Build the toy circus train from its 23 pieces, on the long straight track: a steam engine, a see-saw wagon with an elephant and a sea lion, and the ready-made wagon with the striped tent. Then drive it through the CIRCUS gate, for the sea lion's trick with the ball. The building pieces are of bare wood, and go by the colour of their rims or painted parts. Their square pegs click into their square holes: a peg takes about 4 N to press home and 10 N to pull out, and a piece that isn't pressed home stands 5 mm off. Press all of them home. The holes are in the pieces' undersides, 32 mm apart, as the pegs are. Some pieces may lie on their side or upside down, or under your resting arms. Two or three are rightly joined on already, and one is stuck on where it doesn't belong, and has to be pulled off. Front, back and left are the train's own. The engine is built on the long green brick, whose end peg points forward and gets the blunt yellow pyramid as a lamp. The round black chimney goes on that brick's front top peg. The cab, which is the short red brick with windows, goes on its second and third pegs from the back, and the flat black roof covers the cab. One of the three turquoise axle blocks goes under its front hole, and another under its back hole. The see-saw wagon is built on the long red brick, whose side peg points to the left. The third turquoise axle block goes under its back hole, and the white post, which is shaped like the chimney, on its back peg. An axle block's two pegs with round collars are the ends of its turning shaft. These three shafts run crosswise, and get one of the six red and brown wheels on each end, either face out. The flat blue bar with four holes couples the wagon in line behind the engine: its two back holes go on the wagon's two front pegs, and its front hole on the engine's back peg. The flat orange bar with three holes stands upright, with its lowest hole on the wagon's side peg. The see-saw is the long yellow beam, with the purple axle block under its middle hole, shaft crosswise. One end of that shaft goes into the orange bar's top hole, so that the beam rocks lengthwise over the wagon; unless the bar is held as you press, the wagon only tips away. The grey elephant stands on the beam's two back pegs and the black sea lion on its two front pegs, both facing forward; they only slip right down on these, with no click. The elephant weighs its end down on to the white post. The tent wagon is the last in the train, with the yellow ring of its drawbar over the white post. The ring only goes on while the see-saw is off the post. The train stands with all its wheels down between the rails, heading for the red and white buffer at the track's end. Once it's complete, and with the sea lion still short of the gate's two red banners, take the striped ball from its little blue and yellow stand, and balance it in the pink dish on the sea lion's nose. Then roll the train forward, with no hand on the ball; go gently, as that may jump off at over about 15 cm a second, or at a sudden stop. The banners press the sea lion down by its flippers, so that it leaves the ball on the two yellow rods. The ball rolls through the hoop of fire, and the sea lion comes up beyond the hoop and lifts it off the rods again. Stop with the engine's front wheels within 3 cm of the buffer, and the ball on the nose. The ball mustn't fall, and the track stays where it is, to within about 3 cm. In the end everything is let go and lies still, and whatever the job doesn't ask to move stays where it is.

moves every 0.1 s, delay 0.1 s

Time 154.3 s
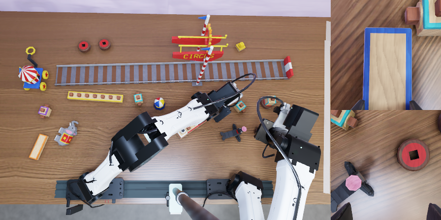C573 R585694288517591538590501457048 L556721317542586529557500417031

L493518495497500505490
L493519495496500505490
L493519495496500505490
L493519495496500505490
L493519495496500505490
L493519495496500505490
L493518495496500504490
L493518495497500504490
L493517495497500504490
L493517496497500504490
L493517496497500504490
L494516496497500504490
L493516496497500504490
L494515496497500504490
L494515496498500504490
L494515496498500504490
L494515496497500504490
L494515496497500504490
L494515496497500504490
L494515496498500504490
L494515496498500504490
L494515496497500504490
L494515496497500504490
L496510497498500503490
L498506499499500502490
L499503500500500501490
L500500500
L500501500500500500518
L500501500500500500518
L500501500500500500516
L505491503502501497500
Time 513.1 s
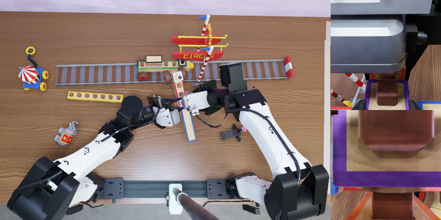C573 R522695317442576528476451584031 L514685309589523539524550417031

hold
hold
L502499501
L505500502501502498490
R497499498500499502490 L507498501501502498490
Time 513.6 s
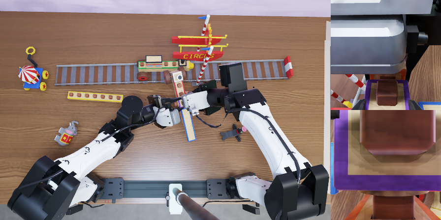C573 R522695317442576528476451584031 L515685309589523539524550417031

R495499496499498502490 L509496500501502498490
R494498496499497502490 L506496500
R491497495499496503490 L507493499502502498490
R489496493499495504490 L507492498502502498490
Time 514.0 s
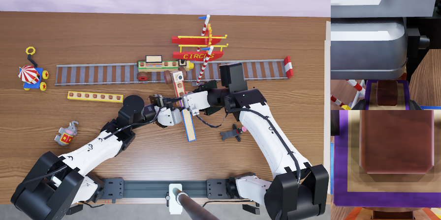C573 R523696317442576528477451584031 L516685309590522538523550416031

R486495492499495505490 L507490498503503498490
R487495492499495505490 L507490498502503498490
R487496492499495505490 L507490497502503498490
R487496492498495505490 L506491497502503498490
